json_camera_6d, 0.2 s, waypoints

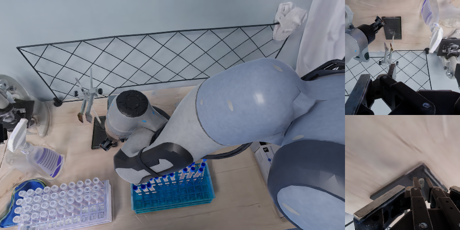R -212 86 775, -36 33 87, -54 69 -48, 13. L -336 39 373, -7 6 100, -99 12 -7, 88. Camera 735, 0 -55 -84
{"right": {"position": [-0.212, 0.086, 0.775], "rotation": [0.760, 0.646, 0.069, -0.542, 0.689, -0.482], "gripper": 0.013}, "left": {"position": [-0.336, 0.039, 0.373], "rotation": [0.121, 0.991, -0.048, -0.990, 0.117, -0.073], "gripper": 0.088}}

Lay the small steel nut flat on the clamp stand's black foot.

{"right": {"position": [-0.223, 0.082, 0.775], "rotation": [0.753, 0.650, 0.099, -0.541, 0.698, -0.468], "gripper": 0.000}, "left": {"position": [-0.336, 0.039, 0.373], "rotation": [0.121, 0.991, -0.048, -0.990, 0.117, -0.073], "gripper": 0.088}}
